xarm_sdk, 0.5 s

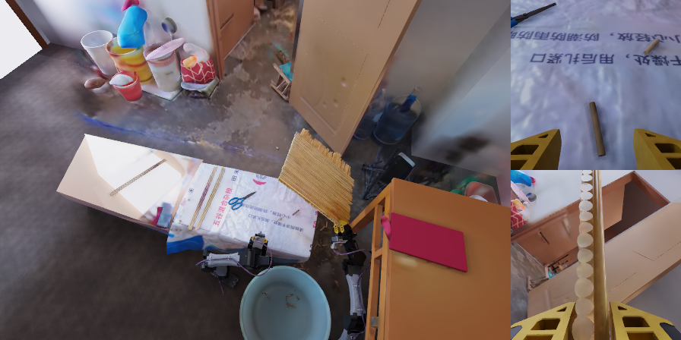R 487 -68 520, 52 76 38, 14 -52 84, 17. L 235 265 370, 85 27 -45, 31 -95 0, 45. Camera -134 70 1772, 45 28 -85, 52 -85 0
right.set_servo_cartesian([486.9, -67.6, 520.1, 65.5, -22.3, 155.5])
right.set_gripper_position(159)
left.set_servo_cartesian([235.5, 265.3, 369.6, -179.4, -63.0, 17.2])
left.set_gripper_position(413)

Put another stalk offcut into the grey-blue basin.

right.set_servo_cartesian([486.9, -67.6, 519.9, 65.6, -22.4, 155.5])
right.set_gripper_position(0)
left.set_servo_cartesian([257.6, 273.1, 342.0, -178.8, -52.4, 17.3])
left.set_gripper_position(422)
